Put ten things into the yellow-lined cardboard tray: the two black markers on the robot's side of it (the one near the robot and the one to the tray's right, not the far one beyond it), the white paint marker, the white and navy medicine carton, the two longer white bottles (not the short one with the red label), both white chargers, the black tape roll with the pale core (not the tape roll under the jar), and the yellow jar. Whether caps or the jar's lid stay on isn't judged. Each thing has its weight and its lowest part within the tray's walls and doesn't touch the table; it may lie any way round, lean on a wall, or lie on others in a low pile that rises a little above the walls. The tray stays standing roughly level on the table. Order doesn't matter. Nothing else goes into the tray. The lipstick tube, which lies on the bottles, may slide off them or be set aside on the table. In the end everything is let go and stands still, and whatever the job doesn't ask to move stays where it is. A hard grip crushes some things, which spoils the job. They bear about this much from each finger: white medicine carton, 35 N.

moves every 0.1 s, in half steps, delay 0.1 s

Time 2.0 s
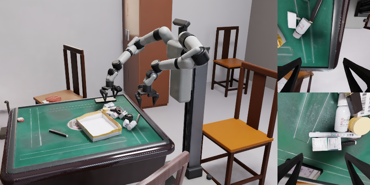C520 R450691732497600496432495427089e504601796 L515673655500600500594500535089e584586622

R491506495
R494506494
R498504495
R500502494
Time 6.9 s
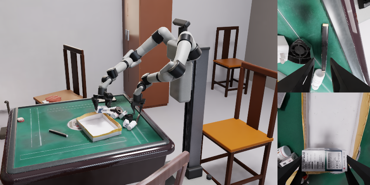C520 R441688675494595468419477446074e496619761 L500699685499600500599501486033e555607631

R495514462494506500500
R501508475
R498506482496502501500
R493510485
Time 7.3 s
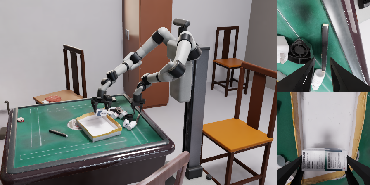C520 R441690669493594466417475449074e497621755 L500699685499600500599501486033e555607631

R497514484497502501500
R500510481
R499506485496502501500
R496504488
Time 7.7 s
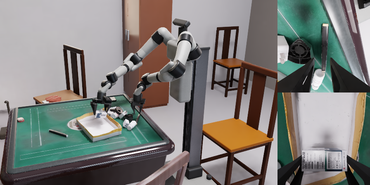C520 R440692666492593464417474451074e498622752 L500699685499600500599501486033e555607631

R497506490
R500506489
R500504487
R499502491
